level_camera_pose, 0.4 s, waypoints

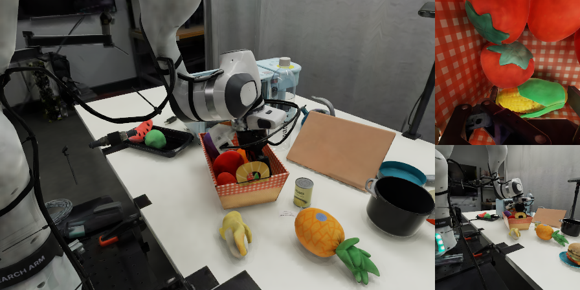R 100 475 619, 19 97 -12, -17 15 97, 88. Camera 497, -2 50 87, 100 4 0
R525619405519597488483515597088

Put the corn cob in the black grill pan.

R525619405520597488484515597043
